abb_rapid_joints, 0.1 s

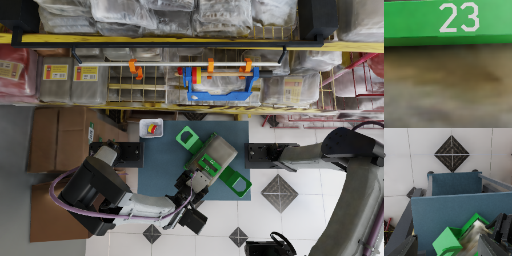R joints 150 85 88 -80 0 -29, -252 -166 235, -19 11 -98, 2 99 11, 43. L joints -124 111 55 -27 -37 -81, -96 -17 4, 45 -41 -80, -65 -76 2, 61. Camera 0 -4 775, 13 2 -99, 1 -100 -2
T_ROB_R: MoveAbsJ [149.8,84.8,87.9,-80.4,0.0,-29.4], vmax, fine, tool0;
T_ROB_R: g_MoveTo 43.1;
T_ROB_L: MoveAbsJ [-123.7,111.2,55.1,-27.3,-36.9,-80.9], vmax, fine, tool0;
T_ROB_L: g_MoveTo 61.2;

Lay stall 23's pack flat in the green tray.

T_ROB_R: g_MoveTo 44.3;
T_ROB_L: MoveAbsJ [-123.4,113.2,53.0,-24.0,-36.1,-80.0], vmax, fine, tool0;
T_ROB_L: g_MoveTo 19.9;
